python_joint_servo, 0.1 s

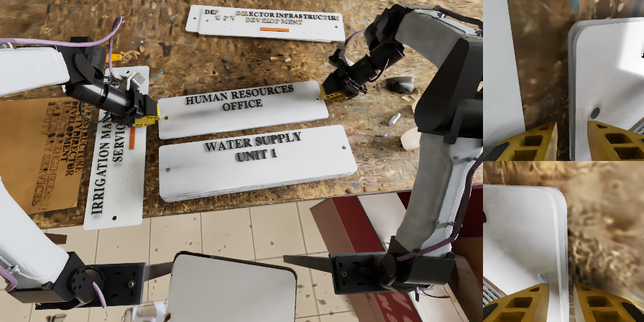R joints -6 145 121 -77 -35 -16, 451 -264 17, -9 58 -81, 8 -81 -59, 17. L joints 0 121 80 -45 36 -9, 394 214 19, 6 -59 -81, 11 -80 59, 22. Camera 54 4 554, 36 -3 -93, -4 -100 2
right.servo_j([-0.103, 2.525, 2.110, -1.344, -0.605, -0.271])
right.gripper.move(0.017)
left.servo_j([0.000, 2.106, 1.395, -0.786, 0.625, -0.153])
left.gripper.move(0.022)

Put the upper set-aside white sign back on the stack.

right.servo_j([-0.101, 2.530, 2.088, -1.305, -0.607, -0.272])
right.gripper.move(0.018)
left.servo_j([-0.006, 2.121, 1.376, -0.739, 0.622, -0.163])
left.gripper.move(0.020)
